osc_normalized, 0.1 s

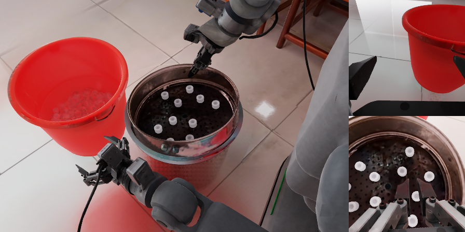R 395 -130 415, 39 12 -91, 12 -99 -8, 12. L 534 193 363, 94 -18 -29, -17 -98 4, 101. Camera 157 439 1078, 26 -51 -82, -89 -45 0

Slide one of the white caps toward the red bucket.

[-0.008, 0.083, -0.018, -0.006, 0.047, -0.035, 0.76, 0.000, 0.000, 0.000, 0.000, 0.000, 0.000, -1.00]
